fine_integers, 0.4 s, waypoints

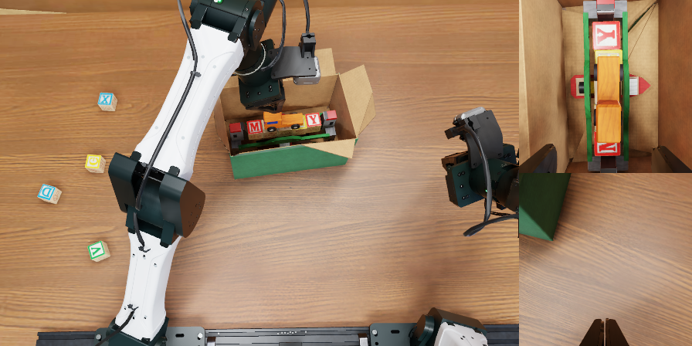R 282 -268 207, 55 20 -81, 35 -94 0, 0. L 419 16 198, 4 -32 -95, -100 -9 -1, 49. Camera 37 37 882, 33 1 -94, -2 -100 -1
28213,-26826,20741,-28492,-5134,-9177,0,41939,1626,19759,21373,-19647,3715,4925

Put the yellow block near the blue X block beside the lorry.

28206,-26824,20758,-28492,-5138,-9172,0,41169,4300,24625,23456,-17564,4410,4954
